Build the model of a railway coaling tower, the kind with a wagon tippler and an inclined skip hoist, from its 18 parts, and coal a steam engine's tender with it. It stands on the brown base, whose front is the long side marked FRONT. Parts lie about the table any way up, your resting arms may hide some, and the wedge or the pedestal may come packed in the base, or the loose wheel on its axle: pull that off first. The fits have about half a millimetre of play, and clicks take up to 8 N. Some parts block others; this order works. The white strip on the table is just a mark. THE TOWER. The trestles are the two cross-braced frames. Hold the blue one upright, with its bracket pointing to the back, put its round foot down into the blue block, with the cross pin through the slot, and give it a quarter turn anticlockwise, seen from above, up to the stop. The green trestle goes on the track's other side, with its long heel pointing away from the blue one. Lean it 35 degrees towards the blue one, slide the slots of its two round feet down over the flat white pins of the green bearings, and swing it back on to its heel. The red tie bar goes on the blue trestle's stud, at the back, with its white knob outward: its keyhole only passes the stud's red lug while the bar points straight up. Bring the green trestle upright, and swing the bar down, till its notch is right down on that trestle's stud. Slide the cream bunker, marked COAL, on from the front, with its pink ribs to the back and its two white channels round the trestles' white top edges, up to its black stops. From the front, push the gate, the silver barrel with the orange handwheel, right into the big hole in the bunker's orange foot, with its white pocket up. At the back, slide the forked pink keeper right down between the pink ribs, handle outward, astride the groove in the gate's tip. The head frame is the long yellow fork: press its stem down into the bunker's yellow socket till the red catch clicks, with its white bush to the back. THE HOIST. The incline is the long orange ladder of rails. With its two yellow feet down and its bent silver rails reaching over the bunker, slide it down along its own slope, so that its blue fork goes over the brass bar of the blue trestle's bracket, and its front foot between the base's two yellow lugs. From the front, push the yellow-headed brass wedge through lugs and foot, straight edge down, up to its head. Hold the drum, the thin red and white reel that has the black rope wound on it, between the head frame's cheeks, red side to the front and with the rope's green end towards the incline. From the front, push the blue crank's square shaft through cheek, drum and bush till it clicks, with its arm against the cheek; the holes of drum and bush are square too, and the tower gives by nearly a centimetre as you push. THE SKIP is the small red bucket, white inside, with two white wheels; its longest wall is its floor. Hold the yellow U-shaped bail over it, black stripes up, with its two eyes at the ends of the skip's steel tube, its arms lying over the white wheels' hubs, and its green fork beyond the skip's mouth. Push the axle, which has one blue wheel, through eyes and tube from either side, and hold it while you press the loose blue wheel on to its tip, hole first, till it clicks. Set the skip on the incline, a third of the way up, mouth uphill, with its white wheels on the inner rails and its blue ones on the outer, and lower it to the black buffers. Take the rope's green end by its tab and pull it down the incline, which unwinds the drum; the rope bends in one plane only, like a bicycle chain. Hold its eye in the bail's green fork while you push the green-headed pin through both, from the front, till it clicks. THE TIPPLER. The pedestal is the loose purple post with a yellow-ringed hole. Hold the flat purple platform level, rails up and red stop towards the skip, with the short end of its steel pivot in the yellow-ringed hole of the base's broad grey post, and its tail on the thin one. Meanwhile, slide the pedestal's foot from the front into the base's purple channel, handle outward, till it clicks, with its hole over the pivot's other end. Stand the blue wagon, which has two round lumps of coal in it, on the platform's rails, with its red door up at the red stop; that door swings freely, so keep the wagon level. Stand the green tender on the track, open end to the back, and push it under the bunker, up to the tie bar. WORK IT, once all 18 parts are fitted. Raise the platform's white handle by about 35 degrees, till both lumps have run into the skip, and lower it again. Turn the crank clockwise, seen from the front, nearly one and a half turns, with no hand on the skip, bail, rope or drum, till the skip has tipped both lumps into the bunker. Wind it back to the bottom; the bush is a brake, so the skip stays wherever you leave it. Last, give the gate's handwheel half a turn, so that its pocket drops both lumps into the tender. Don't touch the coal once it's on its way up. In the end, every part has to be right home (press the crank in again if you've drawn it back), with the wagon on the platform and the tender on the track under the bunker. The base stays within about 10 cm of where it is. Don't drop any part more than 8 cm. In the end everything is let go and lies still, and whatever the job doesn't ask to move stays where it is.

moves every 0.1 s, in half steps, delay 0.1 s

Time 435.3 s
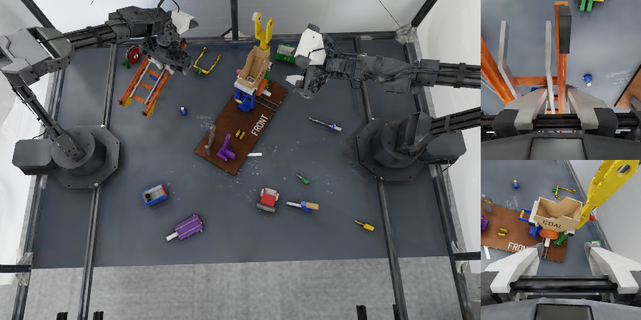C573 R524687371434561544532470590062 L440716383485599495588511454022

R470546513509484508500 L576450504532508495490
R475550504506482506500 L579450498532508493490
R480552495503480504500 L578454496530508492490
R483552490500478504500 L577456493531506490490
